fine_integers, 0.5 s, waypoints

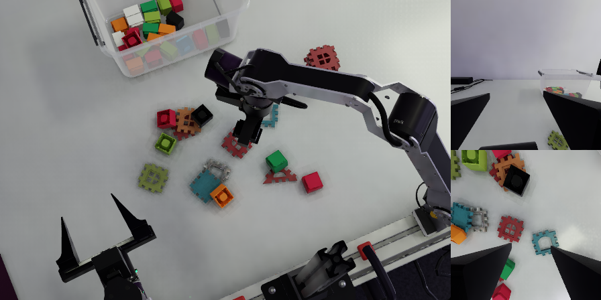R 315 -46 55, 2 0 -100, 72 -70 1, 63. L 239 304 196, 100 5 -7, 5 -100 -2, 88. Camera -57 186 1381, 24 -11 -96, -41 -91 0
31471,-4647,5485,28918,12227,251,6295,23853,30442,19574,-22646,-363,-21120,8780

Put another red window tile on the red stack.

29573,-432,5095,30782,6234,96,6362,23853,30443,19574,-22646,-363,-21120,8780
